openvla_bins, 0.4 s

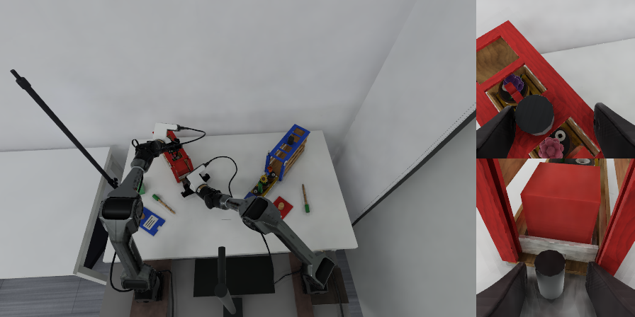R -228 100 1168, -60 -29 74, 73 -57 37, 45. L -292 -67 1101, 10 -18 98, 99 9 -8, 60. Camera 1032, -2 -56 -83

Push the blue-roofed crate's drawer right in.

129 129 127 128 128 128 128 130 128 128 128 129 128 173
